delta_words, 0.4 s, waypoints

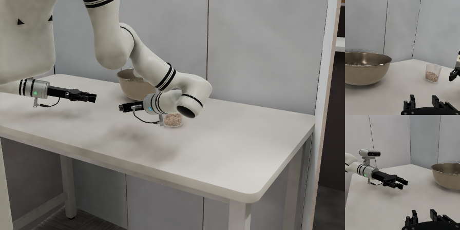R -128 369 1153, -54 31 78, 83 3 56, 33. L -263 378 1278, 97 21 10, 12 -10 -99, 40. Camera 441, 0 32 95, 100 0 0

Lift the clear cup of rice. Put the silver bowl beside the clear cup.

R right 51 up 12 near 14 tipnear 2 cw 19 tipright 2 close 1 L right 20 up 34 away 93 tipnear 9 ccw 24 tipright 3 close 1
